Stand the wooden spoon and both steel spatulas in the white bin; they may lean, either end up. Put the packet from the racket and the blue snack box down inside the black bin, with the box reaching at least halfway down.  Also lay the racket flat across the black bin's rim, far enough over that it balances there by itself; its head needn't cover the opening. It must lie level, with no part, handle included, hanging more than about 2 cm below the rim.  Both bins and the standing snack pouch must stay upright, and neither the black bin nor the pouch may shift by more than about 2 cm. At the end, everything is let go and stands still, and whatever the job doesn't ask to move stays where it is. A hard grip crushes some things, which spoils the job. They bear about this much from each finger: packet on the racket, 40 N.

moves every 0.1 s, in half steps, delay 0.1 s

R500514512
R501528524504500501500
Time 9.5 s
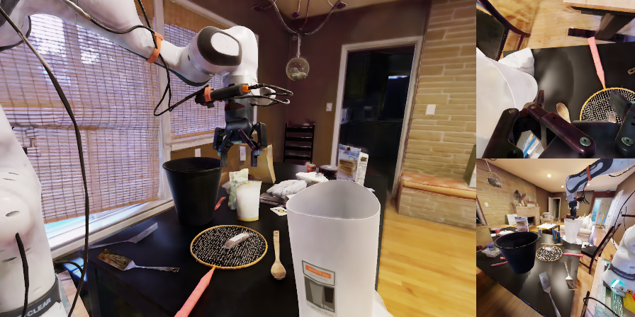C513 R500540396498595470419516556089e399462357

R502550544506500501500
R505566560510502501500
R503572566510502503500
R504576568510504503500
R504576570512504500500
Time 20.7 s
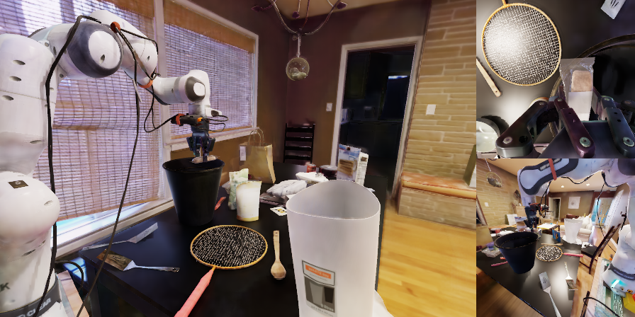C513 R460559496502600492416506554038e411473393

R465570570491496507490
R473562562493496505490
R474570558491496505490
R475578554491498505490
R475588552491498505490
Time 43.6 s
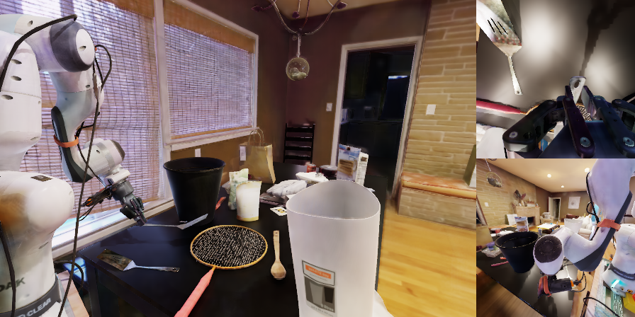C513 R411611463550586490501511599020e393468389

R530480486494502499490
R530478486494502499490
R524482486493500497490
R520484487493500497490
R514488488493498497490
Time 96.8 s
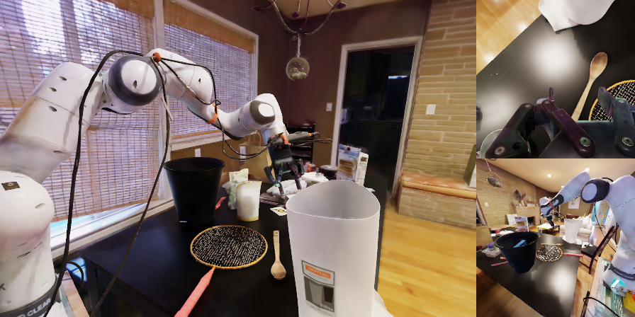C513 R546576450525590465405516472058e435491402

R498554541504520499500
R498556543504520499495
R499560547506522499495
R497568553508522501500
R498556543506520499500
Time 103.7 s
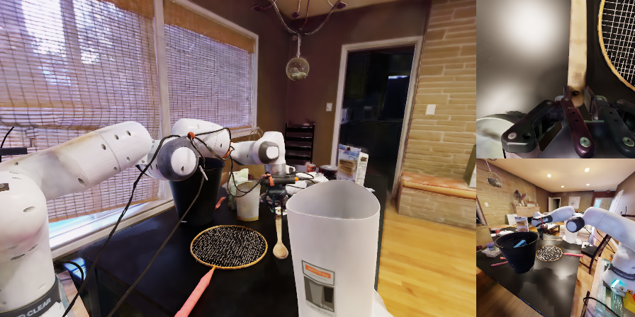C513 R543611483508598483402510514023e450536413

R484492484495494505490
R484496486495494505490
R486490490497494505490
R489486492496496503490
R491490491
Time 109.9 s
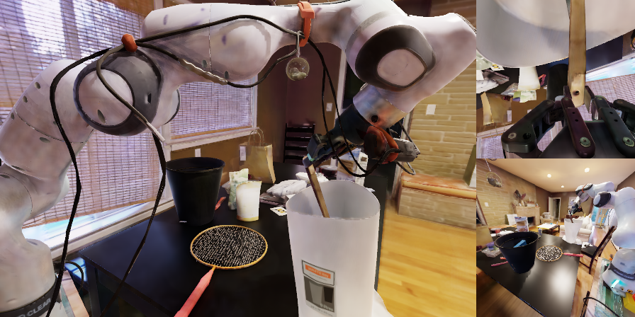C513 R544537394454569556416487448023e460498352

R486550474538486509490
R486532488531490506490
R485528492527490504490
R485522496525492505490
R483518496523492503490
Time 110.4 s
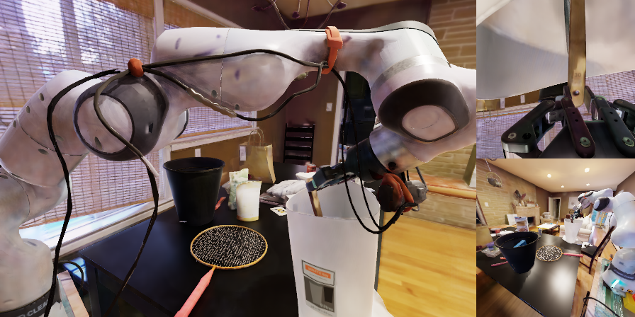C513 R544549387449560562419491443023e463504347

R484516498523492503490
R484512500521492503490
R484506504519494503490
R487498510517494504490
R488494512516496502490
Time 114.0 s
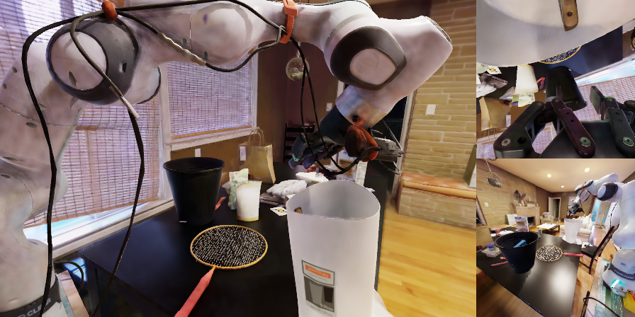C513 R535536401458576549413483453043e448484357

R442554531465522499500
R444562530463522497500
R438568533463522495500
R436568533465522495500
R434570532465522493500
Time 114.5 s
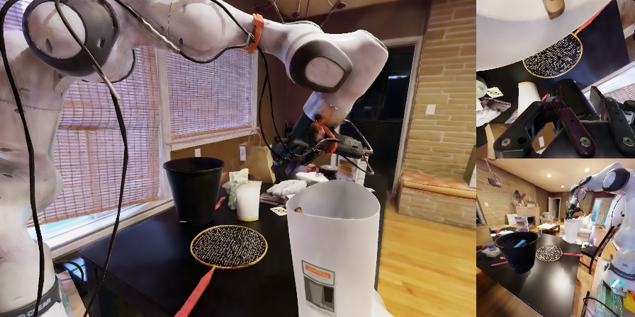C513 R526546410463584538409475466043e436475362

R450554517473516494500
R451556513475516492500
R451562511475518492500
R447572514472518490500
R457556510477514491500
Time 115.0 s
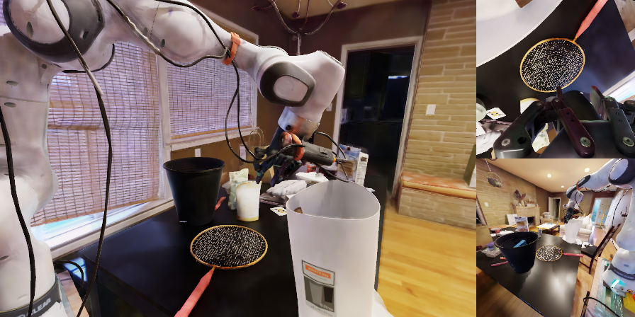C513 R517557416467590530406473478043e427470365

R455558508476514489505
R454562506476518487505
R451570507474520486500
R460554504478516487500
R458556500480516485500
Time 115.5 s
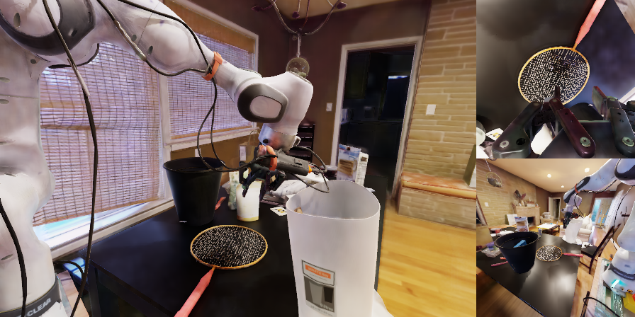C513 R508569420472594521404474488048e420467366

R457560498479518483500
R451570497477520483500
R461554495482514486500
R461556493482514484506
R462560489483518482506
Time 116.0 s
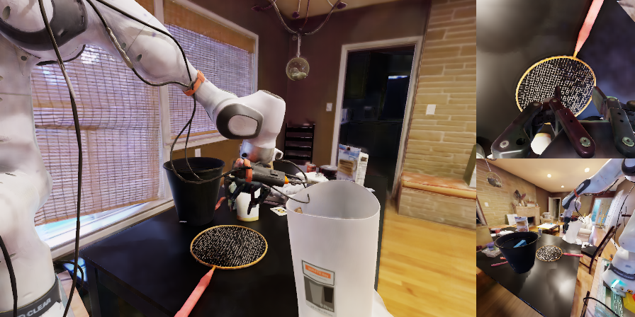C513 R500581421479597514402479499049e415465366

R458570488481520480505
R464552491486514484500
R464554489488514484500
R466556487488516484500
R461566481487518482500
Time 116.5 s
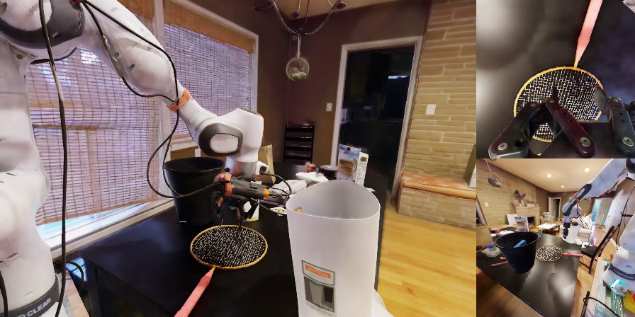C513 R493593420486599508402485509054e413465367

R470550486490514485500
R465552485492514485500
R467556482492516485500
R463560481492516485500
R470550486494512489500
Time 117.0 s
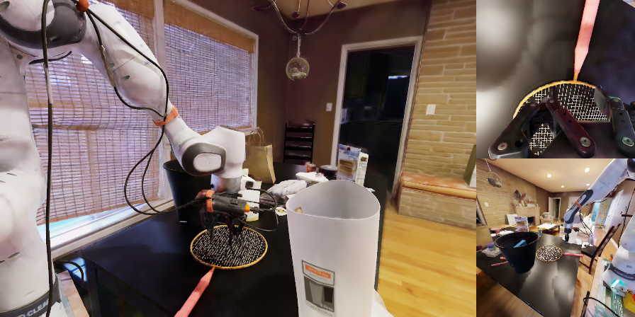C513 R486605416492600504402492519054e412465367

R474544488495510491500
R482540490497510490500
R487538492497508490500
R487536494497508492500
R490530497497506492500
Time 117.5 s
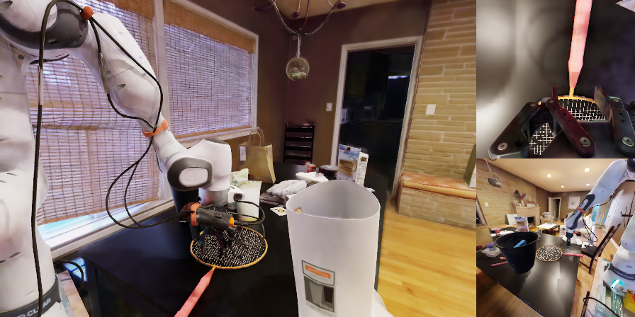C513 R480613413495600503403494525054e413465368

R494526501497506494500
R496522503499504494500
R498520502499504494500
R498520502499504494500
R498520502497504494500
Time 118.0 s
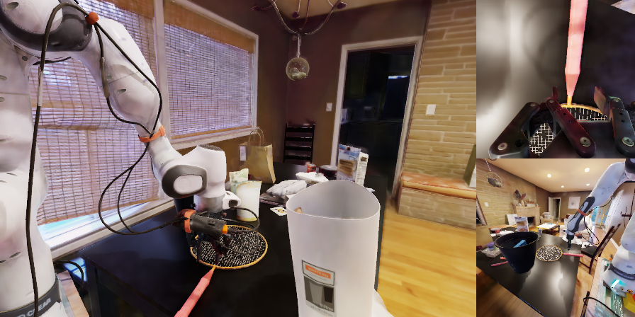C513 R478616412496600502404495527054e414465368

R501516504497502494500
R503512506499502494500
R507508507499502494500
R507506507
R507506507
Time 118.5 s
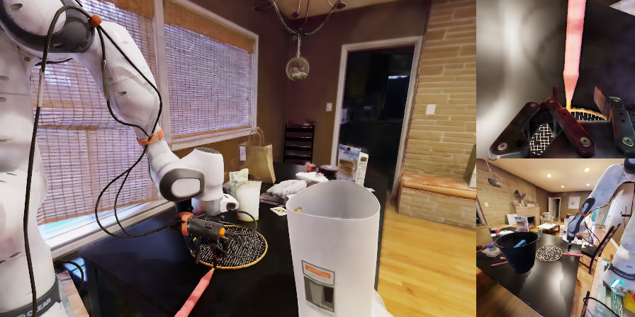C513 R477618411496600502404496528054e415466369

R507506507
R505504505
R505504503
R504502501
hold
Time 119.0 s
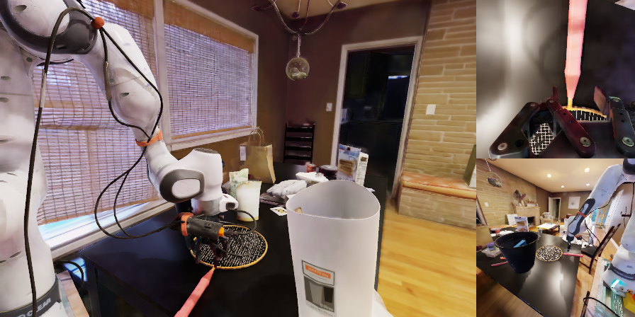C513 R477619412498600501404498529054e415466369

hold
hold
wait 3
R494512489
R486524476500502498500
R479546463
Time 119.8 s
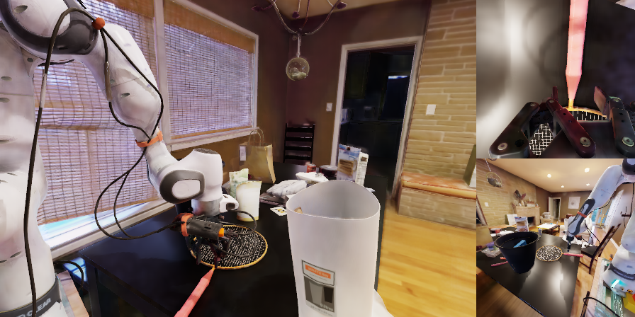C513 R478619411499600501404498529054e417466370

R473562455498502498500
R477568465
R485568478
R490552489
R495538497
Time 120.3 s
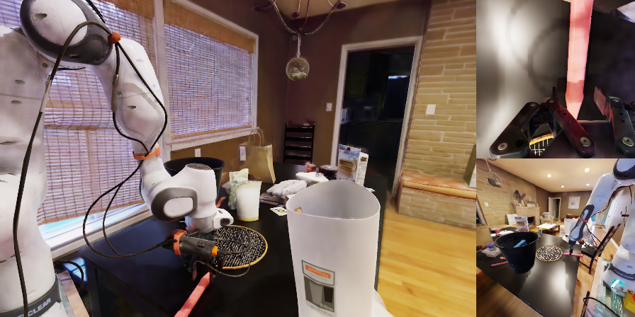C513 R474630405500600500405500530054e422469372

R498522498
R502510502
R504504501
R504502501
R504502501500502498460
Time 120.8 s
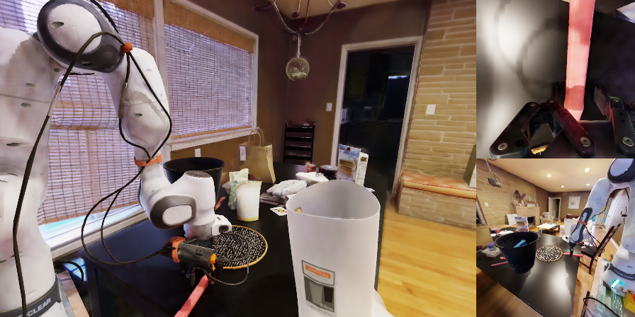C513 R474633405499600500405499530054e426471374

R504502501500502500460
R502502502500500500460
R502502502500500500460
R500502500500500500467
R500500500500500500475
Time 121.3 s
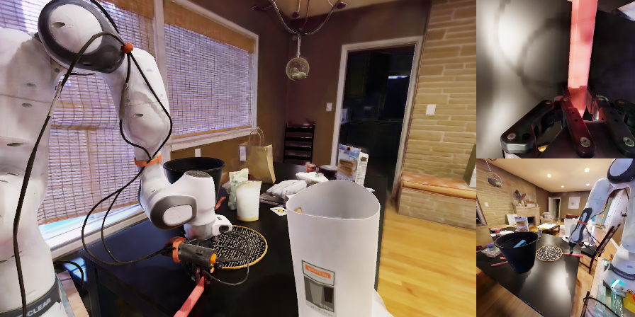C513 R474633405500600500405500530025e425471374

R500488498500500500475
R499474496500500500475
R503438490498502500490
R506402483498504498490
R513366476498510498490
R516342471498514498490
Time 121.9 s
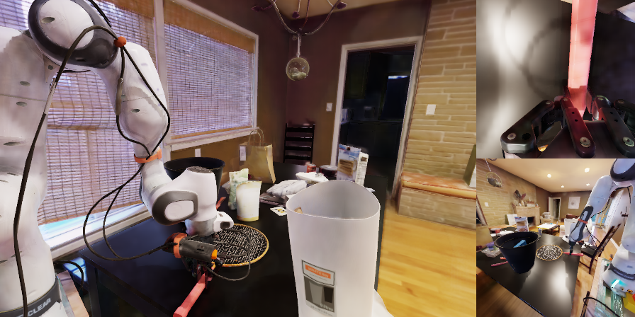C513 R476626405500600499405500532025e420468371

R508372475498510498490
R497412480500506498490
R488454484
R482482484
R482492484
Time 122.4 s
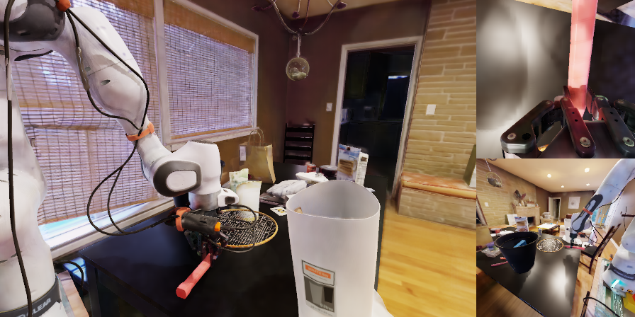C513 R479611403502600499407502535025e407463363

R484492484
R486490488
R491488493
R493490497
R496492501
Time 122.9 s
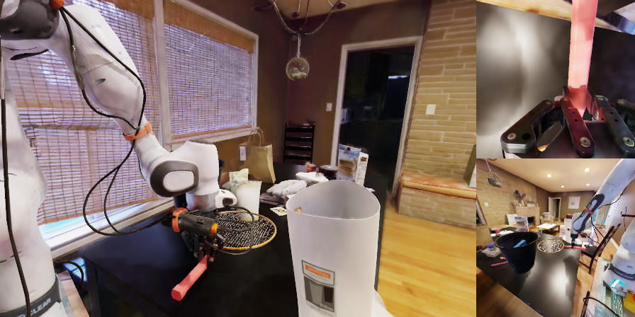C513 R477611401501600498407501536025e405463362

hold
hold
R500504502
R502504502
R502504502
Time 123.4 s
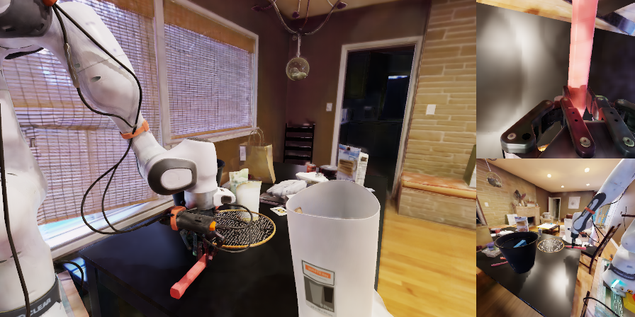C513 R477610401501600499407502536025e403462361

R502504502
R503504504
R503504504
R503504504
R502504502
R511476505500504502490
R517448506501510504490
R530404510503514504490
R538366515504516501490
R541342518506516499490
R537332521506516497490
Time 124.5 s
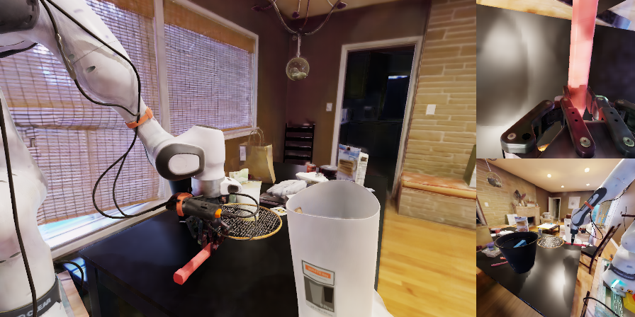C513 R482596403498600500409498541025e398462359

R530332524506514497490
R522336527506512497490
R512342541506508499490
R503348552506506499490
R485366579504498499490
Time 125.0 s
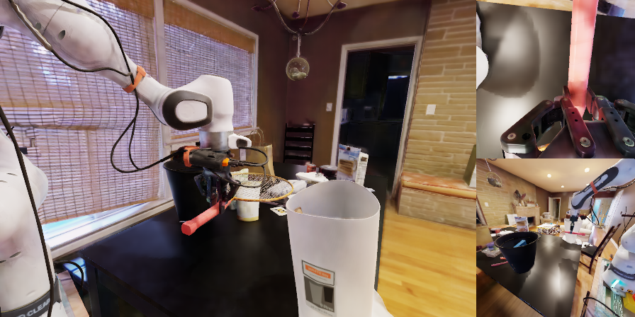C513 R486567409500600504411498545025e387461353

R470384599502490500490
R460420605500486502490
R458450603498486502490
R461472594496486503490
R475486566496492503490
